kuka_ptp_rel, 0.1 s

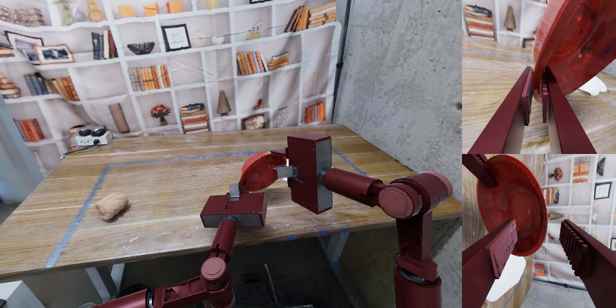R joints 155 -87 -98 -108 25 82 -93, 673 -126 208, 86 42 -31, 27 14 95, 41. L joints 25 93 -16 -81 36 62 -95, 715 -40 91, 97 -24 -6, -22 -94 27, 7. Base. Camera 175 0 524, 86 0 -51, 0 -100 0

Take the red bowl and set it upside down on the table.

R: PTP_REL {A1 0.65, A2 -0.55, A3 -0.03, A4 1.07, A5 -0.76, A6 0.34, A7 0.03}
R: GRIP(40.6)
L: GRIP(0.0)
SET_base({forward 0.1, left -0.1, turn_left -0.07})
